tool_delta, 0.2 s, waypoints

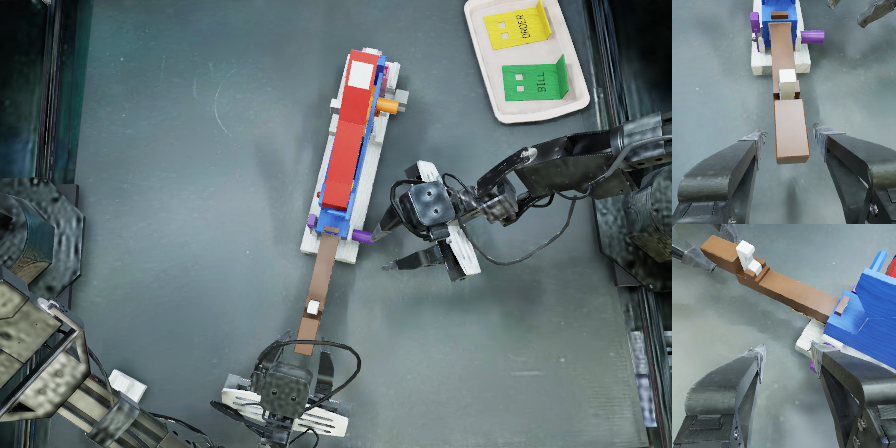R 57 785 159, -76 57 -30, -35 3 94, 31. L -45 808 45, 21 48 85, 97 -1 -23, 35. Camera 874, -1 97 24, 100 1 0

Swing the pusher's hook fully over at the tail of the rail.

R500500500500500500499 L496499499500501502501
